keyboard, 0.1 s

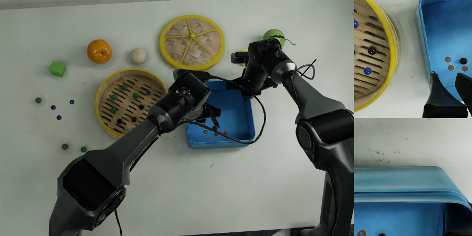R 205 830 381, 1 100 -8, 100 -1 5, 3. L 33 752 290, 5 99 14, 98 -2 -17, 27. Camera 855, -1 94 35, 100 1 0

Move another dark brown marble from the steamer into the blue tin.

R> x3 L> a15 w1 k1 e1
